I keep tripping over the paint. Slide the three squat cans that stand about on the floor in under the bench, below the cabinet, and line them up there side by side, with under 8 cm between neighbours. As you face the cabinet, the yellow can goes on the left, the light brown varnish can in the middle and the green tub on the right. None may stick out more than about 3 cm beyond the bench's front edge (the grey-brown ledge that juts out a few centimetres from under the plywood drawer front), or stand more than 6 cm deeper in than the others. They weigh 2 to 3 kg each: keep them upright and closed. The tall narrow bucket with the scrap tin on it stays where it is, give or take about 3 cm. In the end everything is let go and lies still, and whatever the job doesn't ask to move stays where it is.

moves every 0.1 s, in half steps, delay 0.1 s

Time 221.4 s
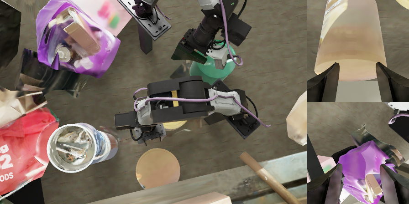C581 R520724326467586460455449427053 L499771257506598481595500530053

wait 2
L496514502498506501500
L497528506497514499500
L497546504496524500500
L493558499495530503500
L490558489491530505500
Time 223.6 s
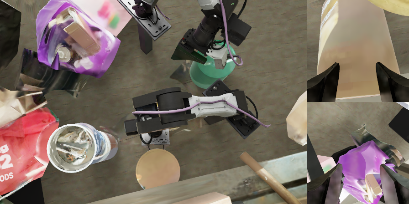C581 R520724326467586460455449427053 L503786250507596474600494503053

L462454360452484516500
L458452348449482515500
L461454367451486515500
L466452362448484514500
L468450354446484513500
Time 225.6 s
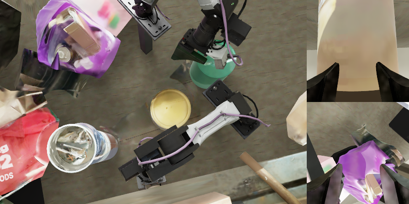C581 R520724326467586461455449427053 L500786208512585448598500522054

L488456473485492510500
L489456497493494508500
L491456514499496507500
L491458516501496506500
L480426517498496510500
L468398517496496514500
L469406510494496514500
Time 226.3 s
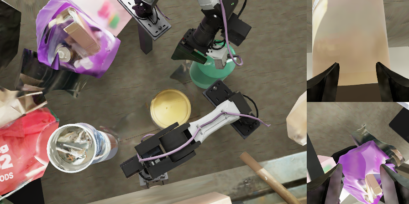C581 R520724326467586461455449427053 L503782212515585450597496522054

L470430498494496514500
L483464493495494512500
L494478497498494508500
L490478494497494511500
L489476492497496511500
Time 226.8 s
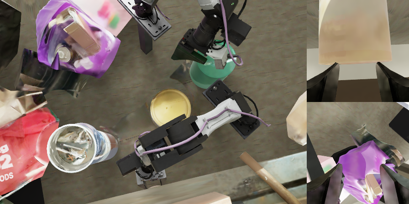C581 R520725326467586461455449427053 L500775214513585450598498522054

L486476491497496511500
L484478491496498509500
L487486493498498508500
L493496495
L496500497
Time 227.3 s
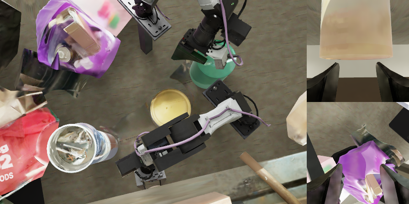C581 R520725326467586460455449427053 L499772213511585448597501524054

L495500498
L495500498
L495500498
L495500498
L495500498
L495500498
L495500498
L496500500
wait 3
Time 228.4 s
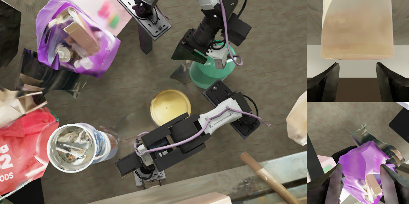C581 R520725326467586460455449427053 L499772213510585448597503524054

R517508511502494504500 L503502523505500502500
R534516521503486510500 L507504548513502502500
R552526534506480515500 L511506576520502503500
R563534537507478517500 L509508595522502504500
R562528533505482513500 L510510596524500503500
R563526537505484513500 L517512600527498499500
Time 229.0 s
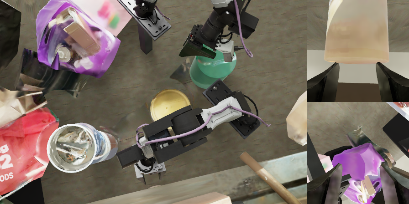C581 R527729331466585459470449419053 L498772222505589454597506522054

R563528542503482514500 L521512600529498498500
R564532548505480518500 L524512605530498498500
R538522537503488514500 L526510579522498495500
R536522538504490516500 L524510580523496492500
R538522541503486519500 L524510584523496492500
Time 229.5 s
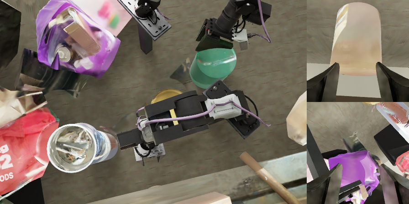C581 R540735339468584455487449415053 L496772238500594466598508521054

R549530551505482522500 L524510601526498493500
R530524543504486520500 L526508579521498493500
R522522542505486522500 L528508578522496491500
R523522544504484525500 L528508583522496491500
R536530551503480528500 L528506596525496491500
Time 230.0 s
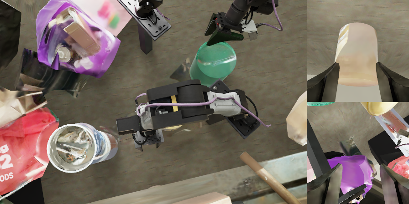C581 R549741346469583453500451413053 L495772251497597475598508520054

R521524543501484524500 L529506580522498491500
R516522543502482526500 L531506576522496491500
R516522543502480529500 L531506581521496489500
R532532551502474530500 L532506594524496490500
R514524540502480529500 L530506577519498490500
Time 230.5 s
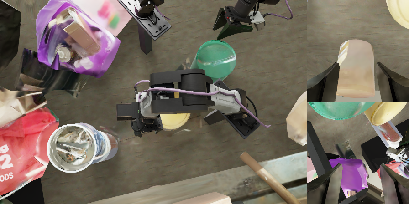C581 R560748355471581450516452414053 L493772267495599487598508520054

R506522537502480530500 L531506576521496489500
R505518536501480531500 L532506578520496487500
R517526541501476531500 L532506590523496488500
R503520532499482528500 L530506574519498488500
R493516529499482528500 L526506575519498490500
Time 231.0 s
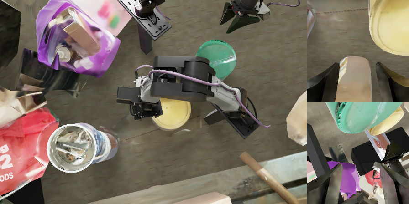C581 R569754364473581447531455416053 L494773282494600498598506519054

R491512521499486528500 L522508576518496491500
R499516523499484528500 L518510590520496491500
R492514515498488526500 L516508573516498492500
R482512514498488526500 L512514573517498493500
R480508513498490526500 L509522577517496493500
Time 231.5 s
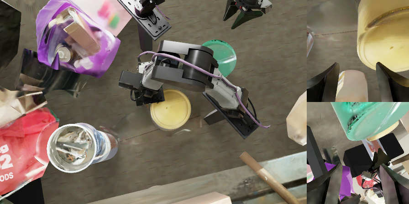C581 R573758370475580446541458419053 L496774296495600507598503518054

R484510513497490524500 L506528585518498495500
R482510509496492522500 L508530575515500494500
R476506506496494522500 L515540558511498492500
R473504501496496522500 L519544544509496491500
R477502499495498521500 L517544541507498492500
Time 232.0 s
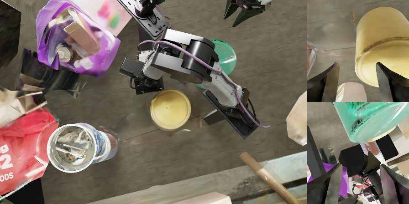C581 R575759372475580445546459421053 L495775308494599514598503518054

R477504499497498520500 L516540539507500492500
R475504500497498520500 L513536534507500492500
R472504499495498521500 L513534529505500493500
R473504501494498519500 L514532527505500493500
R473504501494498519500 L518532525504500491500
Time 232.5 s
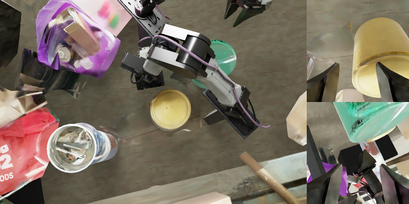C581 R575759372475580445546460421053 L496779314494598517598503518054

R475504500496498518500 L517532523504500491500
R476502497496498518500 L516532521504500491500
R476502497496498518500 L516530517502500492500
R476502497496498518500 L515526512502500492500
R481498499496500514500 L516524509502500492500
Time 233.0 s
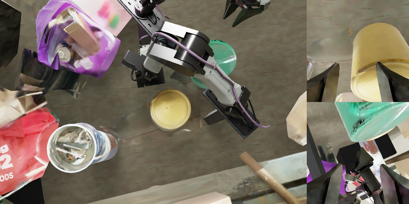C581 R574760372473578444548461422053 L496780316495598518598502518054

R488496499498500508500 L515524508502500492500
R496494500 L515524508502500492500
R498496501 L517524507502500492500
L514520506501500493500
L509512504
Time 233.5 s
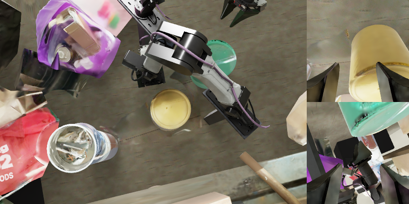C581 R572760372469576442551462423053 L497782317496598518598500518054

L502504504
hold
hold
hold
L512524510499502498500
L522548520499504498500
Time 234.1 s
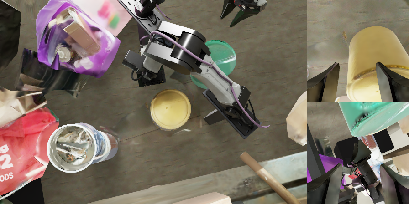C581 R572760372469576443551462423053 L498783318497598519598499518054

L536570522495508498500
L543576518491508500500
L528560510490506503500
L526552502484506508500
L528548494477508512500
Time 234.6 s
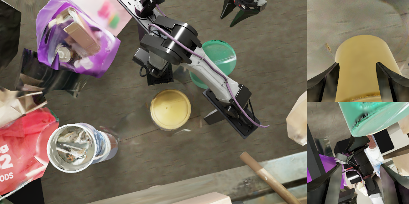C581 R572760372469576443551462423053 L508797322504599516599494512054

L519534490479506511500
L523528479472506510500
L519522472467506511500
L514518467465506512500
L519514463466508509500
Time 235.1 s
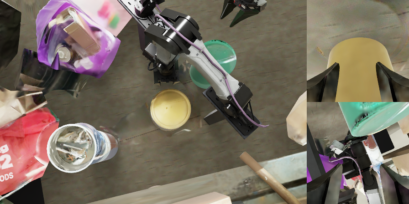C581 R572760372469576443551462423053 L515804322502600504600497505054

L510504454474506507500
L497498447480504509500
L497496443482500505500
L500496436483500502500
L506494426478498501500
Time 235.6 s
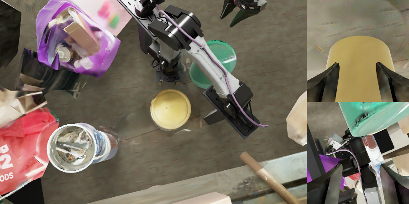C581 R572760372469576443551462423053 L515806321499600497600501503054

L514492420472498499500
L519490411466500495500
L523486402460500494500
L529480388455500492500
L534474380450500490500
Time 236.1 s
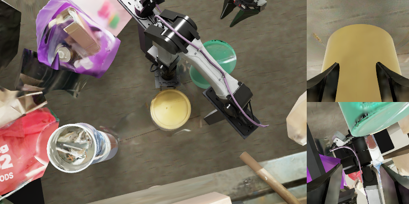C581 R572760372469576443551462423053 L515806314498600491600502507054

L528472374446496488500
L523470359442490485500
L529468358441492483500
L533466344438490481500
L539466360441496482500
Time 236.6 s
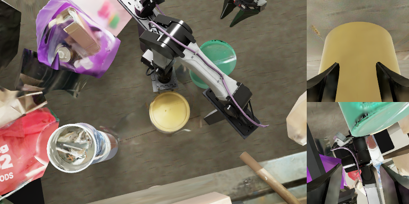C581 R572760372469576443551462423053 L512806310501599488599501515054

L542464349439494478500
L547464358440498477500
L550462367443500478500
L552462355441498475500
L553462365444500475500
